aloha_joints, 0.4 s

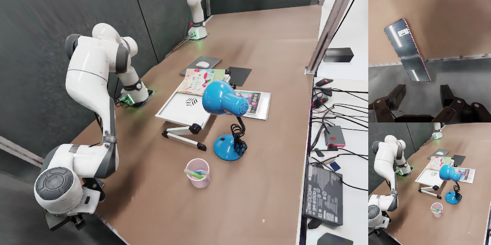R joints -35 60 -36 -73 -4 124 -128, 263 -704 63, -50 -27 -82, 85 -32 -42, 63. Camera 826 -547 642, -46 51 -73, 86 47 -21
[-0.611, 1.044, -0.623, -1.276, -0.069, 2.159, -2.232, 1.00]

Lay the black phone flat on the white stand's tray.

[-0.600, 1.116, -0.625, -1.213, -0.177, 2.119, -2.374, 0.76]
